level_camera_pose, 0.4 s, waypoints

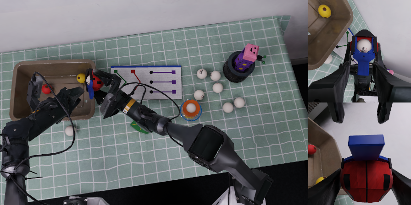R -201 822 266, -80 -9 60, 41 -81 43, 70. L -240 774 204, 47 60 65, 41 -80 44, 39. Camera 1002, 0 97 23, 100 0 0
R450705317420491560541419543070 L440694301547560565541420544039

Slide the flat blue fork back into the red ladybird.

R453710319419508558522413543059 L427693301537560571535420550040
